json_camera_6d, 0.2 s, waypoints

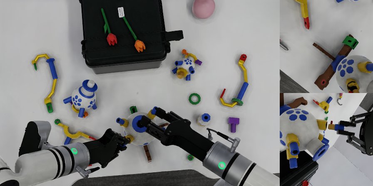R 33 54 741, -77 -47 43, -58 25 -77, 52. L -42 120 823, 59 -6 81, 35 -88 -32, 13. Camera 977, 0 -27 -96
{"right": {"position": [0.033, 0.054, 0.741], "rotation": [-0.254, 0.845, 0.470, -0.584, 0.254, -0.771], "gripper": 0.052}, "left": {"position": [-0.042, 0.120, 0.823], "rotation": [-0.730, -0.468, 0.499, 0.350, -0.882, -0.315], "gripper": 0.013}}

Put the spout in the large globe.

{"right": {"position": [0.033, 0.054, 0.741], "rotation": [-0.256, 0.845, 0.469, -0.583, 0.252, -0.772], "gripper": 0.052}, "left": {"position": [-0.040, 0.120, 0.831], "rotation": [-0.735, -0.466, 0.493, 0.346, -0.882, -0.319], "gripper": 0.000}}
